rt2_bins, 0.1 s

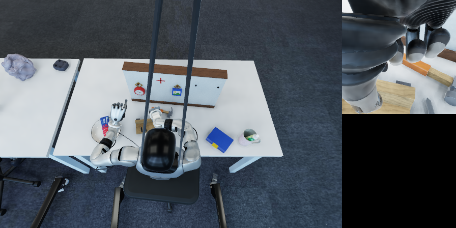R 315 91 52, -26 28 -92, 92 37 -14, 38, tips -39 68 132, -37 119 130, -32 75 77, -47 78 73, -57 81 60. L 311 236 219, 93 -34 -17, 10 -22 97, 32, tips 13 75 132, 11 120 131, 14 81 76, 29 84 75, 42 84 66. Camera -196 -47 1057, 48 3 -88, 9 -100 2

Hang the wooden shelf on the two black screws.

0 128 128 128 128 128 128 145 128 128 128 128 128 128 128 128 128 128 128 128 128 128 128 128 128 128 128 128 128 147 128 128 128 128 128 128 128 128 128 128 128 128 128 128 128
